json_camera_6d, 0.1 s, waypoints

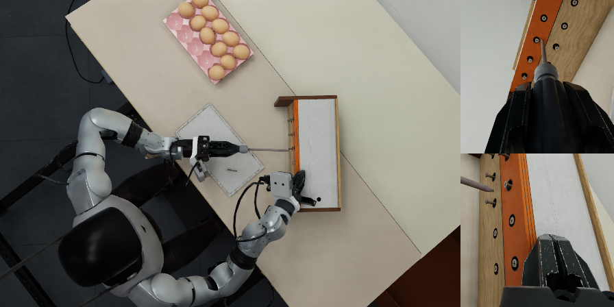R 183 52 1090, 47 -72 52, 81 11 -58, 0. L 7 -10 1128, 100 3 1, -1 36 93, 26. Camera 1221, 0 -4 -100
{"right": {"position": [0.183, 0.052, 1.090], "rotation": [-0.358, -0.690, -0.629, 0.807, 0.110, -0.580], "gripper": 0.000}, "left": {"position": [0.007, -0.010, 1.128], "rotation": [-0.022, 0.931, -0.364, -0.014, 0.364, 0.931], "gripper": 0.026}}

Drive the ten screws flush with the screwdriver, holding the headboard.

{"right": {"position": [0.178, 0.057, 1.107], "rotation": [-0.322, -0.708, -0.628, 0.836, 0.100, -0.540], "gripper": 0.000}, "left": {"position": [0.008, -0.015, 1.122], "rotation": [-0.023, 0.585, -0.811, 0.006, 0.811, 0.585], "gripper": 0.000}}
